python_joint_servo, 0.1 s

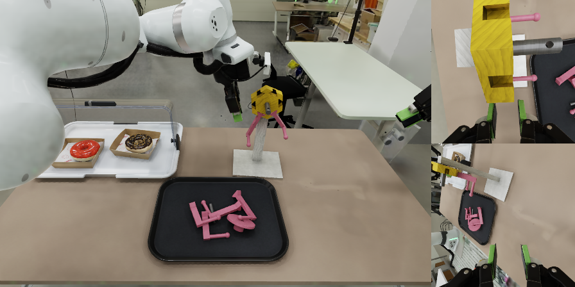R joints -5 -12 -22 -122 38 94 -47, 461 -465 256, 9 68 -73, 27 -72 -64, 39. L joints -48 27 20 -74 -24 110 72, 570 -64 199, -3 -28 -96, -100 9 1, 34. Camera -56 14 581, 79 -2 -62, -1 -100 2
right.servo_j([-0.084, -0.211, -0.386, -2.134, 0.666, 1.643, -0.821])
right.gripper.move(0.039)
left.servo_j([-0.839, 0.472, 0.342, -1.297, -0.426, 1.919, 1.250])
left.gripper.move(0.034)

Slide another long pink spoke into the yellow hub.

right.servo_j([-0.080, -0.224, -0.373, -2.151, 0.660, 1.654, -0.834])
right.gripper.move(0.025)
left.servo_j([-0.839, 0.467, 0.343, -1.292, -0.423, 1.910, 1.248])
